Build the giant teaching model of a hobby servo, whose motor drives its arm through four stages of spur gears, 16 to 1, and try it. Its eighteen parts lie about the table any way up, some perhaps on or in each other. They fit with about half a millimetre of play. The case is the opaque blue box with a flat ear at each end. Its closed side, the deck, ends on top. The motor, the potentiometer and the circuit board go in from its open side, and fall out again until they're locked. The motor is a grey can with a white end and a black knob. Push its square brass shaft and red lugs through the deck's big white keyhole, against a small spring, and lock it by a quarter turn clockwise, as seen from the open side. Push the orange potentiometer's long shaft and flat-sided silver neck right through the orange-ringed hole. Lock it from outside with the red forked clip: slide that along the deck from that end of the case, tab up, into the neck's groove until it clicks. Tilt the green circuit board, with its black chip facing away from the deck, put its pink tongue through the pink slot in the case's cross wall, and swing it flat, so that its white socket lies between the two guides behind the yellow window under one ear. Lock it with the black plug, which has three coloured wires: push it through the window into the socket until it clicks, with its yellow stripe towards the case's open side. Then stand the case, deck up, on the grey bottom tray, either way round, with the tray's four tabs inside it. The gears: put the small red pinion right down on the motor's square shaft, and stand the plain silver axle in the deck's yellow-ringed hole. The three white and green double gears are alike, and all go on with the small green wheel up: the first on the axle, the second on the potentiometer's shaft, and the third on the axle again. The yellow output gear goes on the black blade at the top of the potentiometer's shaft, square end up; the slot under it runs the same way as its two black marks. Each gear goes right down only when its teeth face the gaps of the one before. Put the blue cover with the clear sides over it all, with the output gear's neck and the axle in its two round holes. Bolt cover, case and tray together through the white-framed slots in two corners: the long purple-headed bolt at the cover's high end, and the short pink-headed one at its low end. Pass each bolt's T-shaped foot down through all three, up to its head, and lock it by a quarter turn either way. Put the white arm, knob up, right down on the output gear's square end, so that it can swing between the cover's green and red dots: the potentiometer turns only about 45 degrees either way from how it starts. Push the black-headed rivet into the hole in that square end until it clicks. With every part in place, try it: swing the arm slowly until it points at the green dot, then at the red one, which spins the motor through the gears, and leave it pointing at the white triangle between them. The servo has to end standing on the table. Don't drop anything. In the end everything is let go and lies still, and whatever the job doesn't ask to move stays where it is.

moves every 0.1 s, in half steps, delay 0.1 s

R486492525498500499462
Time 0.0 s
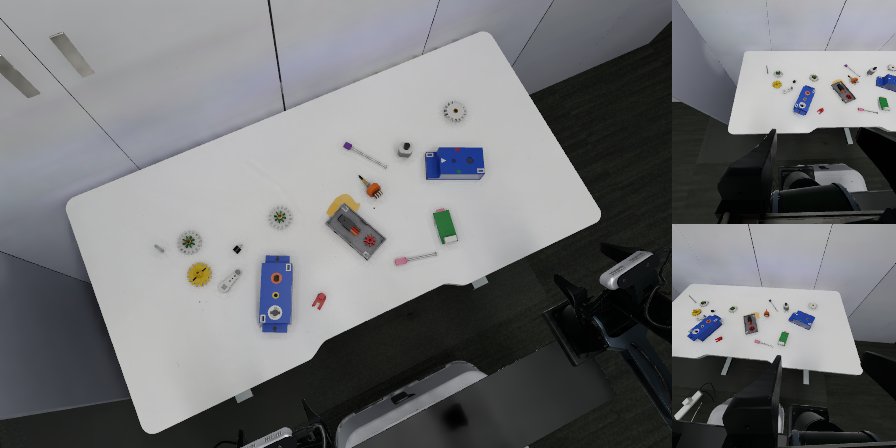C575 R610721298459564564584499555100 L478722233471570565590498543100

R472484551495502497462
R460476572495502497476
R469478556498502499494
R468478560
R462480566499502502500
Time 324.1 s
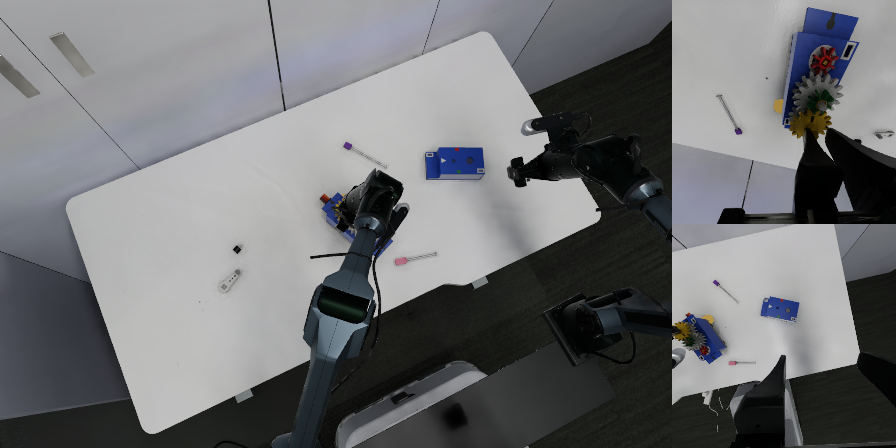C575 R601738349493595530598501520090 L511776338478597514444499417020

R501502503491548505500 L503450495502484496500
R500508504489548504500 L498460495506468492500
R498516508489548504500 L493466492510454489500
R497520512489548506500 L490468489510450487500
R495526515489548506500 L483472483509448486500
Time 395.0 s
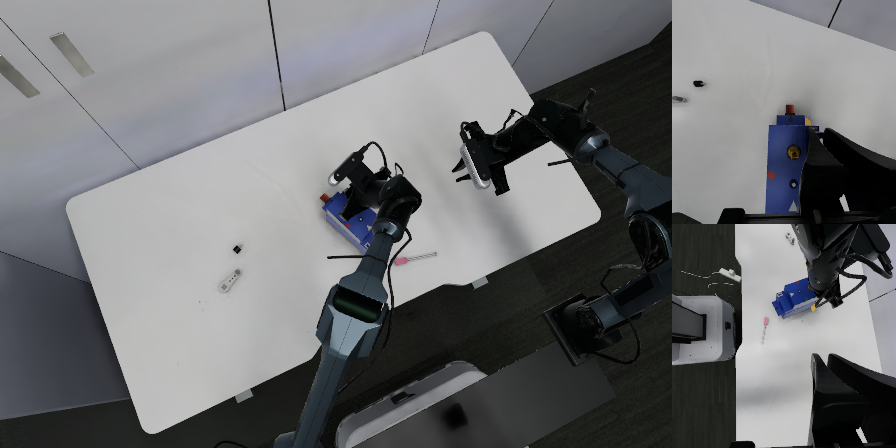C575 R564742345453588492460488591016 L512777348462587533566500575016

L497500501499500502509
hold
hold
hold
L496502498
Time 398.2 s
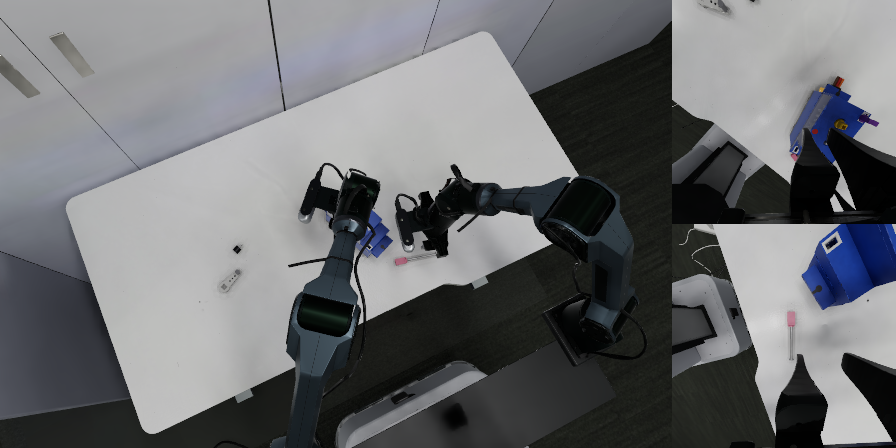C575 R553787322491599495477503597051 L508772326493600499526502596025

R489566444508500493500 L514492471491474476500
R494544462506498496500 L513490467490470473500
R499524479 L515488463487466472500
R502510492 L518486466486462469500
R504506497 L519484469487460467500
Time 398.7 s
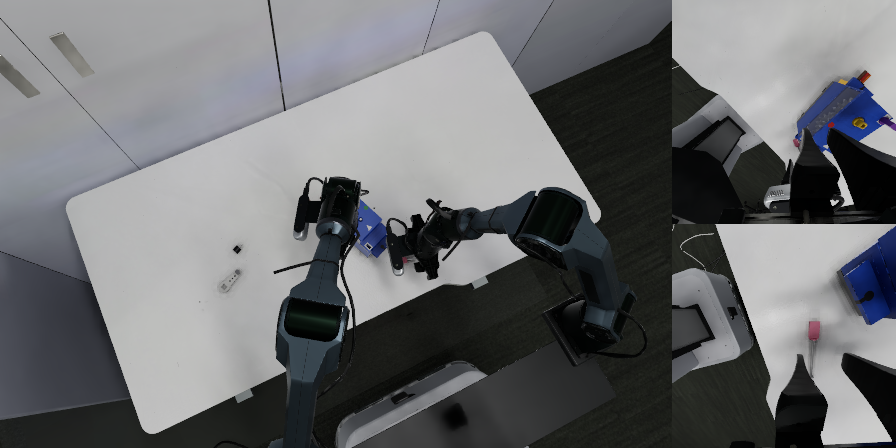C575 R551795315494600498477501597051 L509771320510599492508508599025

R505506498 L520484467487460467500
R506506496 L522482468487460467500
R505506498 L523480475486458469500
R503504499 L522480482488458470500
L522478486488458470500
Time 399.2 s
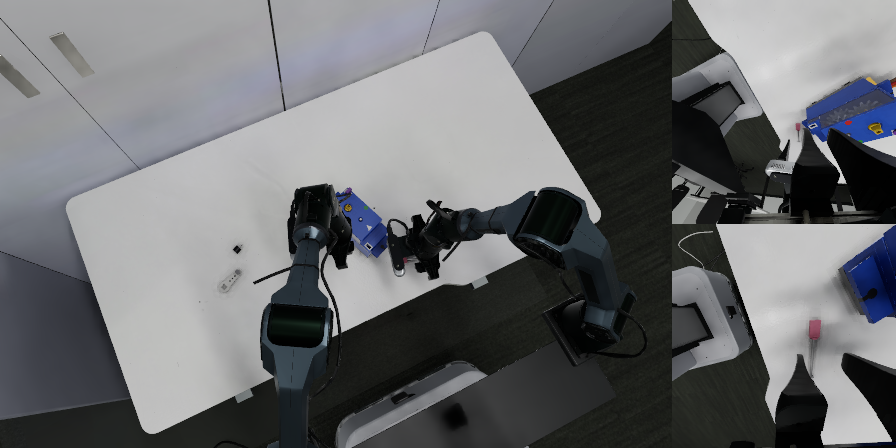C575 R551795315494600498476500597051 L511768314532594487485519597025

L521478488488458470500
L519476493488458470500
L518476495488456470500
L516476499488456470500
L514476502488456470500
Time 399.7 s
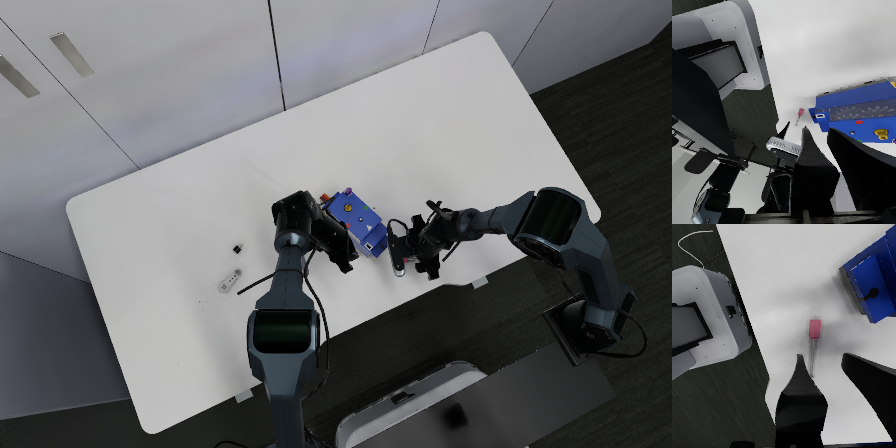C575 R551795315494600499476500597051 L513765310551585488465533588025

L513476506488456470500
L511476510487456472500
L508476511487456472500
L507476514487456472500
L504476515487456472500
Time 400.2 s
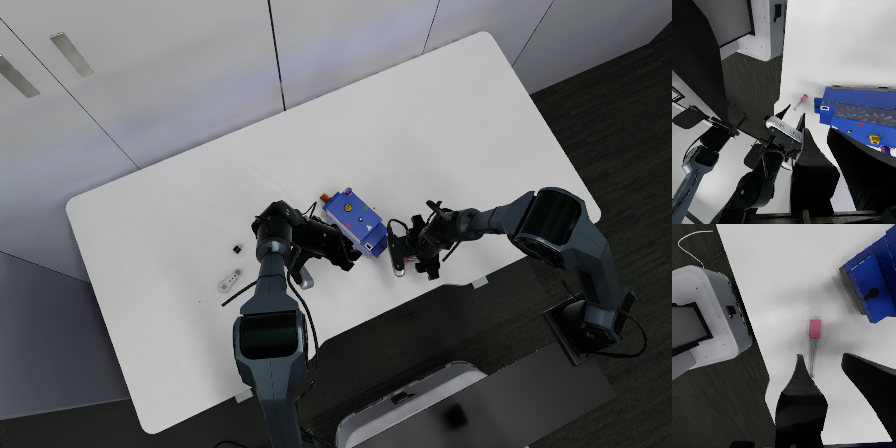C575 R551795315494600499476500597051 L514762311568574497451548573025

L500478518484456473500
L497478521484454473500
L494480522484454473500
L492482521486456474500
L491482520487460476500
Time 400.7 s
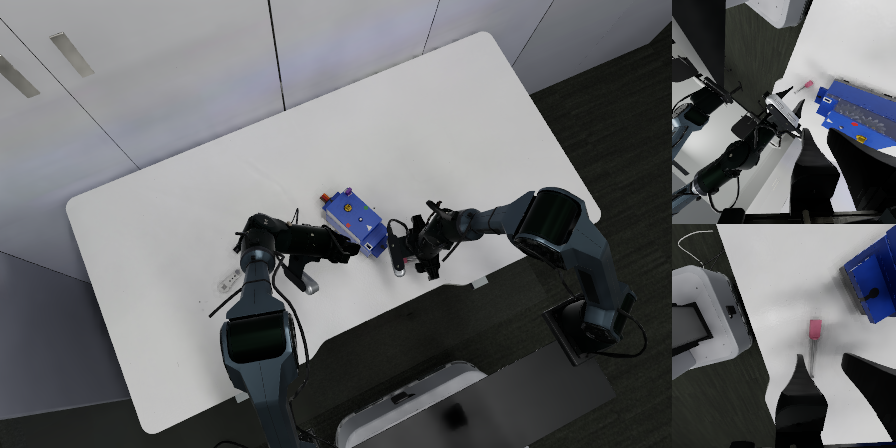C575 R551795315494600499476500597051 L513759313578562510443564552025

L492484518489468481500
L492486518491470482500
L490488517490470484500
L488490516489470481500
L491490515491474487500
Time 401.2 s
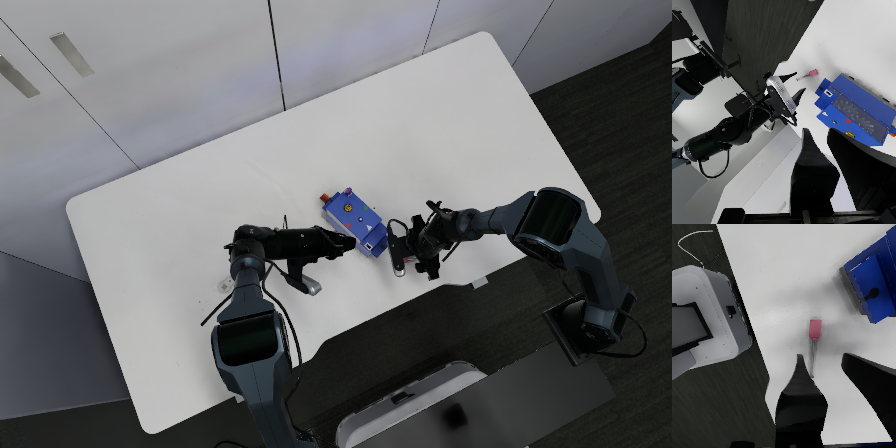C575 R551795315494600499476500597051 L511758316581555519442572539025

L495492511493482490500
L499494506496490494500
L500494504497492496500
L502494505497494496500
L503496504497494496500
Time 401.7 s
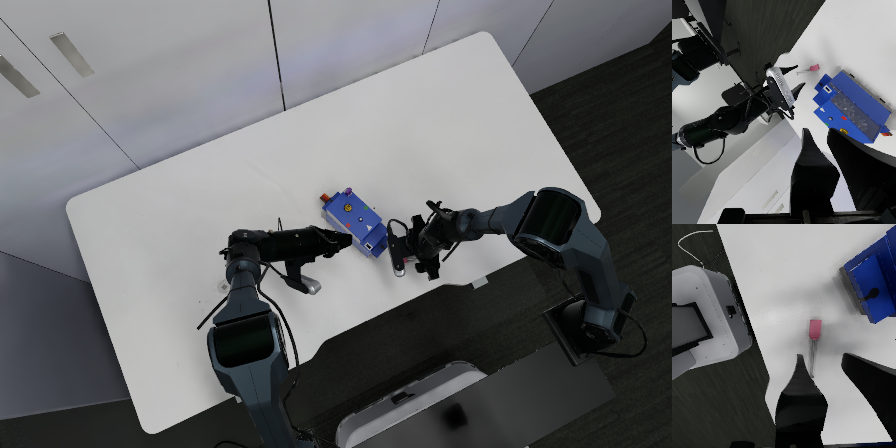C575 R551795315494600499476500597051 L510758317582552524443575533025

L500496504497494496500
L501496503
hold
hold
hold
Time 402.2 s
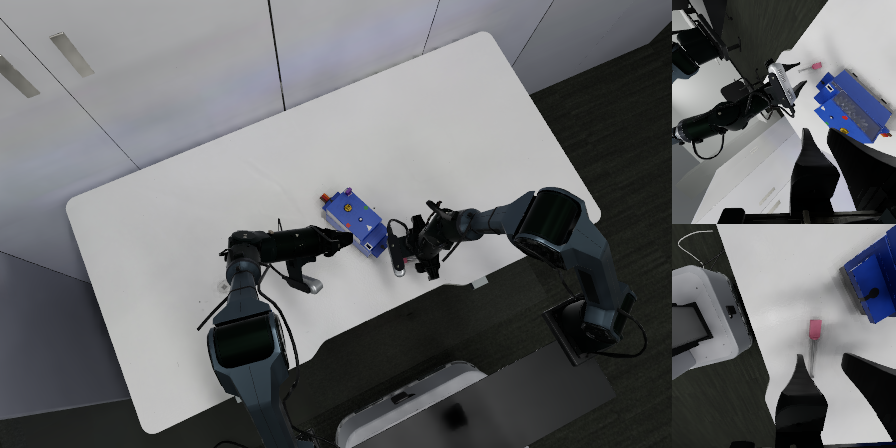C575 R551795315494600499476500597051 L510757317582551526443576531025

hold
hold
R500514500500500500475
R498526499500500500475
R496532500500500500486
R493528501
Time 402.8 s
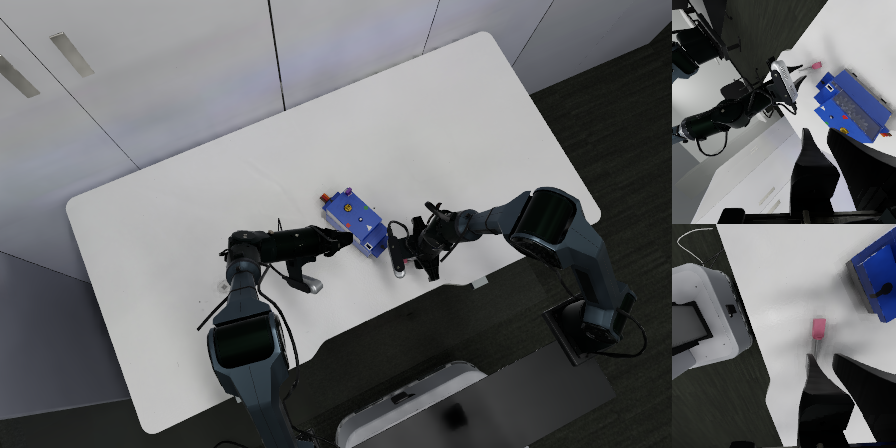C575 R553799315495600498476501597027 L510757317582551526443576531025

R491522505
R489516506
R489516506
R489516506
R489516504
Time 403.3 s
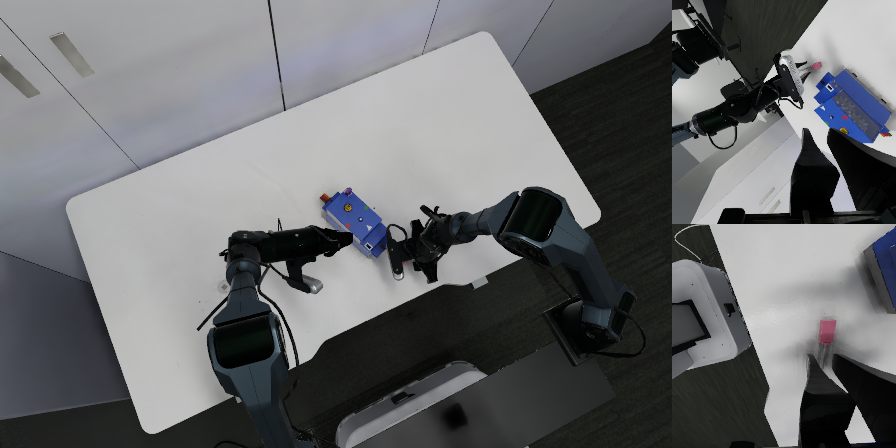C575 R552804315496600498476501597027 L510757317582551526443576531025

R491512505
R491504505
R491500505
R491498505
R491498505
